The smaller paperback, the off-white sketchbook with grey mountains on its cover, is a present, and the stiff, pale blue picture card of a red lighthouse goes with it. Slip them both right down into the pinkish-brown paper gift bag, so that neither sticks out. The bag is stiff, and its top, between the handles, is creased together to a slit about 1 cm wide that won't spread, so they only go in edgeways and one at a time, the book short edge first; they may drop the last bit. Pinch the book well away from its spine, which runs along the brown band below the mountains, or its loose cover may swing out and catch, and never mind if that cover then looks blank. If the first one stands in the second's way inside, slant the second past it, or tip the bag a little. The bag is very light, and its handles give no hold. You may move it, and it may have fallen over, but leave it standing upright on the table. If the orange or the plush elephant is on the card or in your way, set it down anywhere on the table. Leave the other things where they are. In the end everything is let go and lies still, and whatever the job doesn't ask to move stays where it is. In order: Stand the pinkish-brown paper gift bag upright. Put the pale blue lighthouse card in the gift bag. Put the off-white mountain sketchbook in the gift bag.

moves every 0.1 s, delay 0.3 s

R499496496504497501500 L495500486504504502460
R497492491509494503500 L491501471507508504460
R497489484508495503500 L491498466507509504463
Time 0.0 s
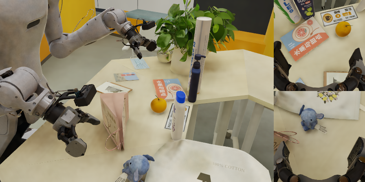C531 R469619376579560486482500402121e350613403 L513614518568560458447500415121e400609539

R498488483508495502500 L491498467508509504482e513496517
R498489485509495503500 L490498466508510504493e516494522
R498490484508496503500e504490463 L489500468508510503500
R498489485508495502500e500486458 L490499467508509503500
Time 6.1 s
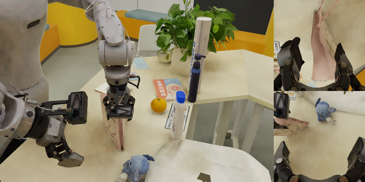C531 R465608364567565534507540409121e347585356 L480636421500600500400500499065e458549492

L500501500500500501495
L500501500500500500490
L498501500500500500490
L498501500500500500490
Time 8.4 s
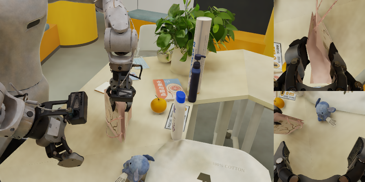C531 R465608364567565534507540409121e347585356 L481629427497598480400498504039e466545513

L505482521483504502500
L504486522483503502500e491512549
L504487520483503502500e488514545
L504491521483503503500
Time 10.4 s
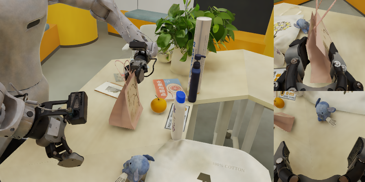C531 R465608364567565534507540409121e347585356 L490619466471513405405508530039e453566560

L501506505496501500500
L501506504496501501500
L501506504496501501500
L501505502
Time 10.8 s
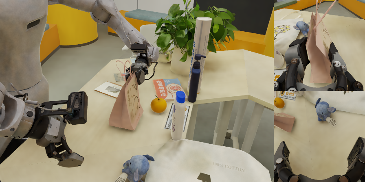C531 R465608364567565534507540409121e347585356 L490621468469506405405509531039e455569555

L500503500
hold
hold
L498503500
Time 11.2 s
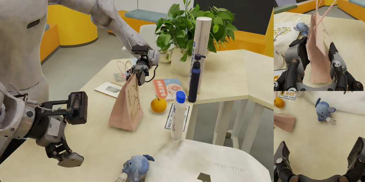C531 R465608364567565534507540409121e347585356 L491623470468502405406510532039e455572551

L497505500
L496506500
L496506500
L496506500
L498503500500500500532
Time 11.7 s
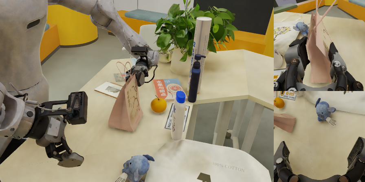C531 R465608364567565534507540409121e347585356 L490624470468502405406510532039e455572551

L498502500501500500532
L499502500501500500521
L500500500500500500505
hold
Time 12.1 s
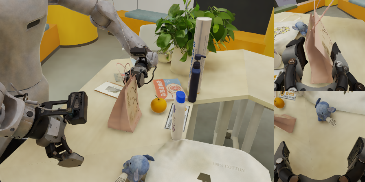C531 R465608364567565534507540409121e347585356 L489625470468501405406510532048e454573551

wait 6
R506497513504498502500 L504491511502497502500
R513494527508495503500 L507481523505494504500
R512492523507495501500 L508482521504495503500
R513492523507495501500 L505482519503495503540
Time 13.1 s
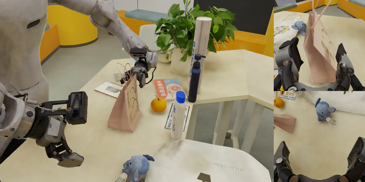C531 R465608364567565534507540409121e347585356 L489626470468502405406510532070e454573551

R515492528509494503500e523499498 L504483521505494505540
R512493523506495502500e517495496 L505486519504495504527
R512493521505496502500 L501493516505493504508
R514492527508495502500 L497499518507491507500
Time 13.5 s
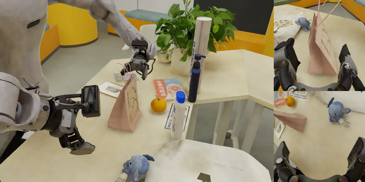C531 R470606375561563547512552415121e356587356 L491619479476507403403500524093e451565565

R512493523507495501500 L497499516505493505500e491482518
R512493523507495502500e519497500 L496502514506493505500e492481516
R514492529509494503500e523495500 L494506518509491508500
R511494522506496501500 L495504516506493506500
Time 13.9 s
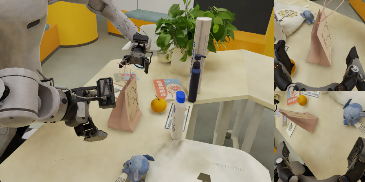C531 R475604385556560557516560422121e364587356 L492617486487514402401491512110e446559575

R512493522506495501500 L495503514506493506500
R514492529509494503500 L495504517509490507500
R512493524507495502500e519495502 L496503515506493505500
R512493524507495501500e519493501 L495503514506493506500
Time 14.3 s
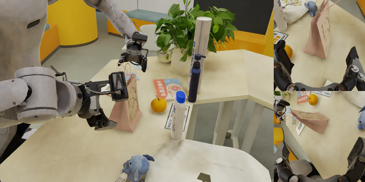C531 R479601394549555567519568430121e372586356 L490619493496523403402481499110e441552582

R514493526507494502500 L495505517508490508500
R511494522506495502500 L495503515506493505500
R511492525507495502500 L495503514506493505500
R514492529509494503500e524495509 L496505518508490508500
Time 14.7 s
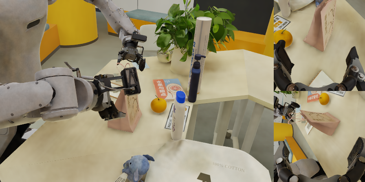C531 R484599404542549576521577439121e380585359 L489621499506534406405473484110e435547587

R511493524507495502500e519493504 L496503514506493506500
R512494522506496501500 L497503514506493505500
R514492528508494502500 L497505518508490507500
R510494525507495502500 L496503515506493506500
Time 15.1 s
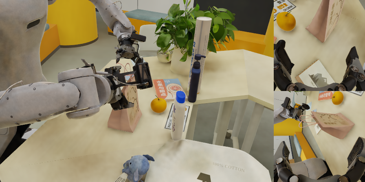C531 R489596414534541584522584450121e390585363 L487623506514544411411466469110e428543591

R505495512503498500500 L496503515507493506500
R501498502e501491493 L498506520509489508500
Re500489490 L498506523510488509500
R500502498 L499506524510488509500
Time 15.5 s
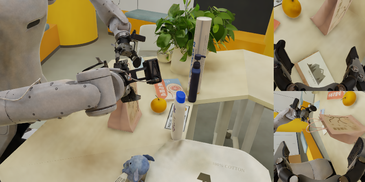C531 R493594423529535589522588459121e397584367 L486626512519554418419462456110e423539594

L501505524510488509500
L501506524510488509500
L502506523509488508500
Re500491493 L502507524510488509500
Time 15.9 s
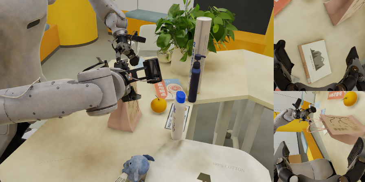C531 R493594423528534590523588459121e397582365 L485629521524567430432460438110e418537596

Re500490492 L503507524510488509500
R500502497 L504506524509488508500
L504507525510488509500
L505508526510488509500
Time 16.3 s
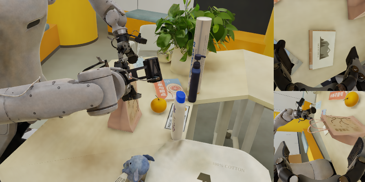C531 R493594424528534590523589460121e397581364 L486634534525582449454464419110e415535597

L506508523509489509500
L505509523510488509500
Re500492494 L506513523510488509500
Re500491493 L506517522510489509500
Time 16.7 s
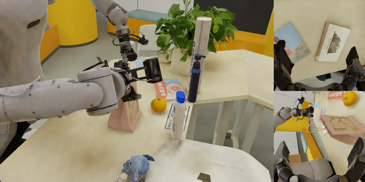C531 R493594423528534590523588459121e397580363 L487638545520592466475472407110e416535596

L506522521509489508500
L504523516507491507500
L501521513506493507500
L501517510505494505500
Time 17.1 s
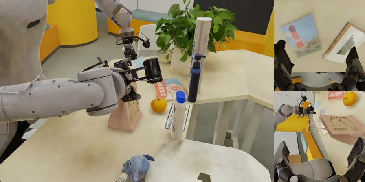C531 R493594423528534590523588459121e397578362 L489645556513598484495485401110e422538594

L501515508504495504500
L500513506503496504500
Re500493496 L500510505503497503500
Re500493495 L500508504502498502500
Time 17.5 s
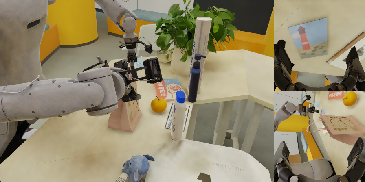C531 R493594423528534590523588459121e397577361 L491652561506600493507493400110e429542591

L499507503502498502500
L499507503502498502500
L499507502501499502500
L499507503501498502500
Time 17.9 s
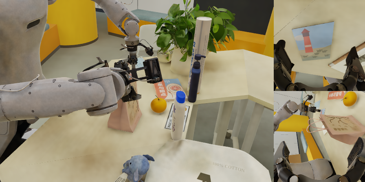C531 R493594423528534590523588459121e397576360 L491656563503600497512497401110e432544590

L499504502
L499502500
Le499505500
hold
